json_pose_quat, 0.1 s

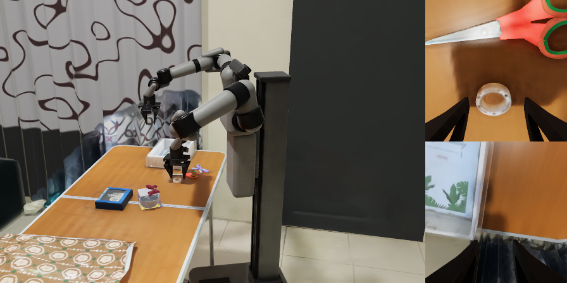R 387 -382 169, 0 1 -100, 99 -17 0, 34. L 291 -49 25, -2 0 -100, -92 39 2, 54. Base. Camera 439 1741 838, -16 -93 -34, -99 17 0
{"right": {"position": [0.387, -0.382, 0.169], "rotation": [0.003, -0.763, -0.646, -0.001], "gripper": 0.034}, "left": {"position": [0.291, -0.049, 0.025], "rotation": [0.007, 0.551, -0.834, -0.007], "gripper": 0.054}, "base": [0.000, 0.000, 0.000]}

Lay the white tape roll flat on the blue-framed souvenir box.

{"right": {"rotation": [0.003, -0.763, -0.647, -0.001]}, "left": {"position": [0.290, -0.050, 0.015], "rotation": [0.009, 0.551, -0.835, -0.006], "gripper": 0.056}}
